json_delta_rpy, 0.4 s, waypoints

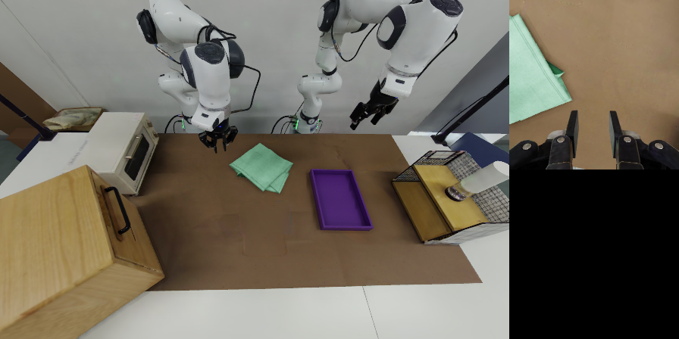R 536 -133 258, 0 -6 -100, 36 -93 5, 31. L 509 387 354, -2 -1 -100, 32 -95 0, 89. Camera 1017 -31 799, -58 4 -82, 2 100 4

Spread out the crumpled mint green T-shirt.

{"right": {"position": {"x": -5.3, "y": 98.3, "z": -131.1}, "rotation": {"roll": -0.3, "pitch": -1.5, "yaw": 20.2}, "grip": 0.36}}
